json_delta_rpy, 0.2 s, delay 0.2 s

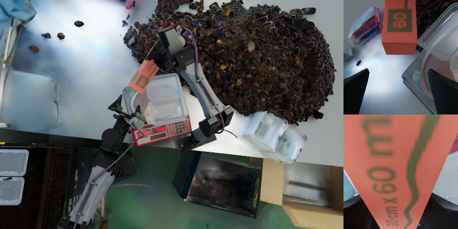R 388 -119 272, 56 18 -81, -61 -58 -54, 60. L 249 34 264, 73 -68 -7, -59 -58 -56, 87. Camera 12 10 1070, 16 -15 -98, -35 -93 9

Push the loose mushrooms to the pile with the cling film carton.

{"right": {"grip": 0.22}, "left": {"position": {"x": 16.3, "y": -15.0, "z": -3.0}, "rotation": {"roll": 0.1, "pitch": 0.2, "yaw": 0.0}}}
